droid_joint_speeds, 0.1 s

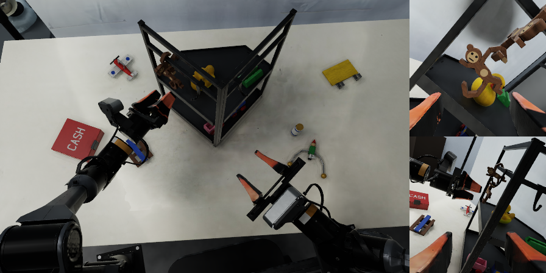R joints 67 66 -14 45 -49 -51, 199 -47 256, 76 65 -8, 63 -69 37, 58. L joints -5 97 -32 43 -63 -64, 402 144 218, 76 -65 -2, -46 -56 69, 70. Camera 73 59 874, 31 -2 -95, -8 -100 -1

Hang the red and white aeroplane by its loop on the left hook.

[0.00, 0.00, 0.00, 0.00, 0.00, 0.00, 0.42, 0.00, -0.01, 0.00, 0.00, 0.01, 0.00, 0.29]
